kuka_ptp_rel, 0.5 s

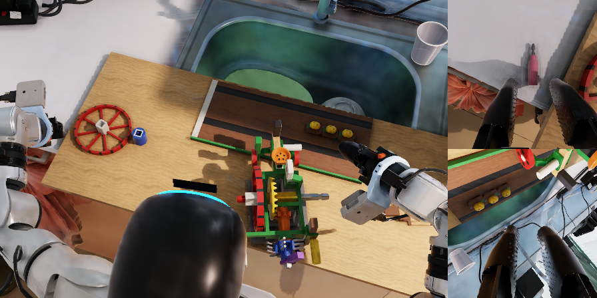R joints -21 -62 -12 0 -50 -64 33, 319 -192 151, 66 49 -56, -7 79 61, 21. L joints -48 66 -19 40 -65 69 4, 335 367 27, 47 14 -87, 29 -96 0, 33. Camera -90 -50 860, 47 8 -88, 16 -99 0

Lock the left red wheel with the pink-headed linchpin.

R: GRIP(19.9)
L: PTP_REL {A1 -2.70, A2 -2.82, A3 -3.72, A4 6.45, A5 4.55, A6 -4.03, A7 -4.80}
L: GRIP(31.5)
